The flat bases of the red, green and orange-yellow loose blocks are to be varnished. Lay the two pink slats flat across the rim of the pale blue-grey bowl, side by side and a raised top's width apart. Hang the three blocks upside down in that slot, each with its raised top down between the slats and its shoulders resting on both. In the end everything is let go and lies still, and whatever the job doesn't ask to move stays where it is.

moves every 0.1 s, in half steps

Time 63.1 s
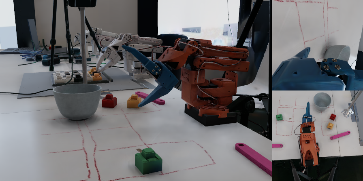C514 R498544400433572480572569509114

R491500517491524493460
R485496533483544487460
R484500553476566480460
R483502566470582478460
R488504569468586479463
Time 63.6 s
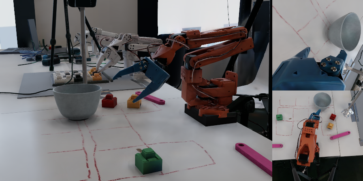C514 R495545412440580500571554455051

R494502571468586480476
R502502570469586484491
R506504570469588484500
R514504569471588486500
R520504569471590488500
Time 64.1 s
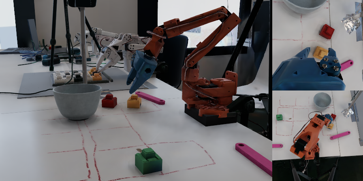C514 R497546431458589519513526404035

R526504568471590492500
R529504566473590492500
R537504563473592494500
R541504561474592496500
R545510555476590496500
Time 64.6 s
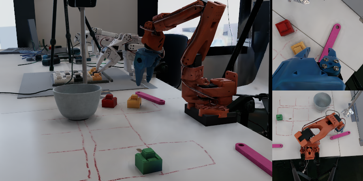C514 R506546448481595523435505425035

R544514549478584498500
R530528530486554497500
R517540511492524497500
R506528502496508498500
R504512498
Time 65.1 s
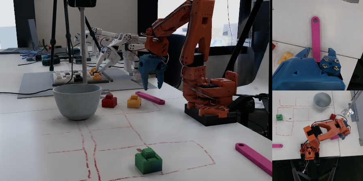C514 R512552454489597520413500451035

hold
hold
hold
hold
hold
hold
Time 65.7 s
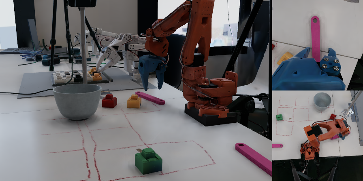C514 R512552454489598519413500451035

hold
R492510501500498502500
R486520499502496502500
R492524499
R498526496
R502522496
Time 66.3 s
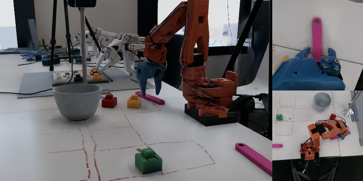C514 R510556454488597521413500451035

R502514496
R500506498
hold
hold
hold
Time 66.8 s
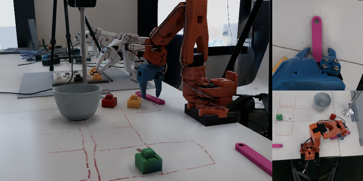C514 R510558454488597520413500451035

R504500500498502498464
R510500503498504498464
R508502503498504498477
R504500502500502500480
R500490504502500502480
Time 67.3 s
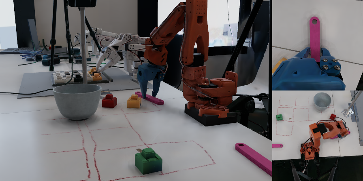C514 R511558455488597521412500452021

R498478506502500502480
R480452500502490502490
R463432493504480502490
R428436478504460502490
R403450464502446500490
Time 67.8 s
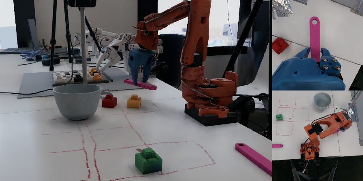C514 R501546451485597519422500437021

R397458446502440498490
R402460436502442500490
R412464425502444500490
R419466416502446500490
R428472407502446502490
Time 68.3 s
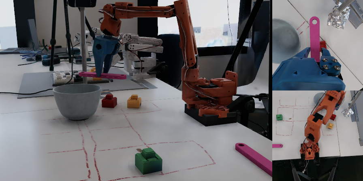C514 R477537433478597510462501407021

R434478399502446506490
R450486398502452506490
R462494403502456504490
R479508436502468498490
R491520465502482494490
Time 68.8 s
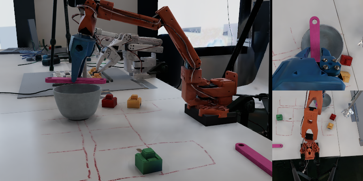C514 R467536412474596503496502400021

R499512486502492494490
R500502494
hold
hold
hold
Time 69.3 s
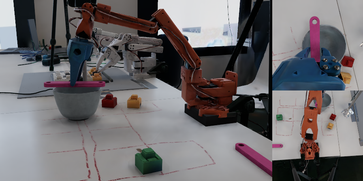C514 R466538411475597502498502400021

R502496498
hold
hold
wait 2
R500504500498502502490
R500510500498504504490
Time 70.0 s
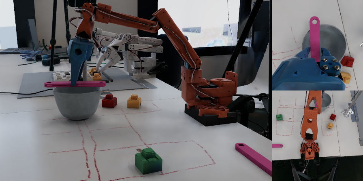C514 R467538411475597502499502400021

R498510500498504506490
R498512500
R498506500
hold
hold
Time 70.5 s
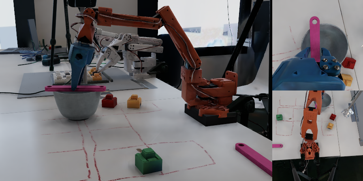C514 R467540411474597502499502400021

hold
hold
hold
hold
R500498500500502500515
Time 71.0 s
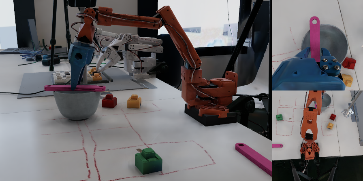C514 R466540411473596502498502400021

R500498500500502500515
R500498498500498500513
R502500494
R502486496
R502472498
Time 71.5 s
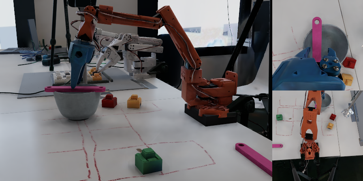C514 R466538410472596502498502400034

R504456480501490508500
R507448459499480516500
R523468418499462512500
R541500388500450500500
R557518383502444496500
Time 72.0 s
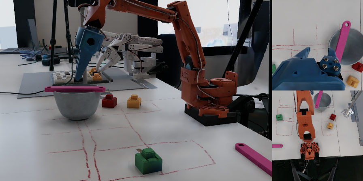C514 R471531394467594493521501402034

R563518389504444496500
R576518398504442494500
R585520405504442496500
R595520414504442496500
R602520423504440496500
